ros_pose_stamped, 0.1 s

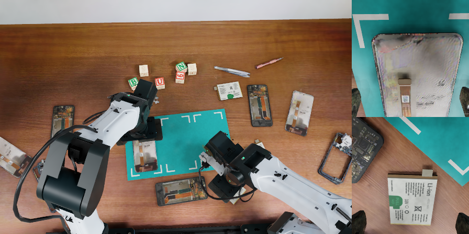R 154 -122 60, 0 0 -100, 70 -72 0, 82. L 300 135 27, -1 0 -100, 11 -99 0, 90. Camera 37 46 907, 35 -3 -94, -3 -100 1
right_pose: {position: {x: 0.1538, y: -0.1217, z: 0.0601}, orientation: {x: -0.927, y: -0.376, z: -0.001, w: 0.001}}
right_gripper: {position: 0.0817}
left_pose: {position: {x: 0.2995, y: 0.1348, z: 0.0267}, orientation: {x: -0.999, y: -0.053, z: 0.007, w: 0.001}}
left_gripper: {position: 0.0896}

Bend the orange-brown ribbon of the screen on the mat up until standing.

right_pose: {position: {x: 0.1537, y: -0.1218, z: 0.0599}, orientation: {x: -0.927, y: -0.376, z: -0.001, w: 0.001}}
right_gripper: {position: 0.0811}
left_pose: {position: {x: 0.3102, y: 0.1396, z: 0.0366}, orientation: {x: -0.998, y: -0.056, z: 0.008, w: 0.001}}
